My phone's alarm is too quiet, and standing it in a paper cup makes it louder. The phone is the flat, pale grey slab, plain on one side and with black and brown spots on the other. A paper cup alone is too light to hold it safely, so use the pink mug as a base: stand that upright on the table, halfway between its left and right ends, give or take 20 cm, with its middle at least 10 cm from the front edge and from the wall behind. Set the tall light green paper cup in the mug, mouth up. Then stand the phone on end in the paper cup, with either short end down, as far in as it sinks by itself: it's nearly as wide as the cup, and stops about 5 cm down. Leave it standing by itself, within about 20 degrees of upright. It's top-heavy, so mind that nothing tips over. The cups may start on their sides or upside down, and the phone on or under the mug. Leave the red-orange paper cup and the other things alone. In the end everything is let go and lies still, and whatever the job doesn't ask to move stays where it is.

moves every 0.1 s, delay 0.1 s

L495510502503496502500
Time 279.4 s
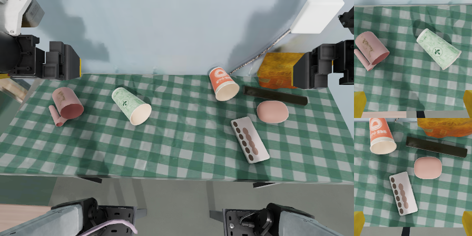C562 R576565306501589546600500498094 L440564313502588547600499498094

L491520504505493504500
L486531503507488505500
L483534502509485506500
L485530500507486505500
L484531500507485505500
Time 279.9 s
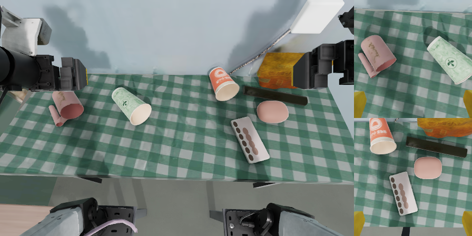C562 R576565306501589546600500498094 L436575316492583555600504508094

L482532502509484506500
L483532500508485505500
L483533500508484506500
L482534502509484506500
L483533501508484506500
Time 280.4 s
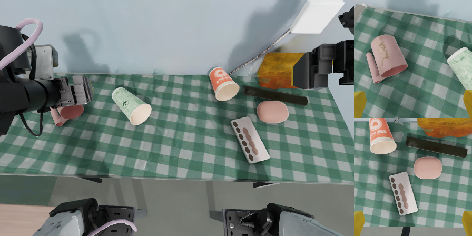C562 R576565306501589546600500498094 L430590318476574563596509526094

L481533500507484506500
L480533501509483506500
L482531500508484505500
L484531497505486505500
L486527498505487504500
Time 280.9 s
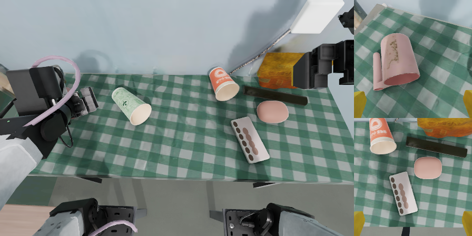C562 R576565306501589546600500498094 L423604320459563566589512544094

L487523498504489504500
L489520498503490503500
L492515498502492503500
L494512498502493502500
L494509498502494502500
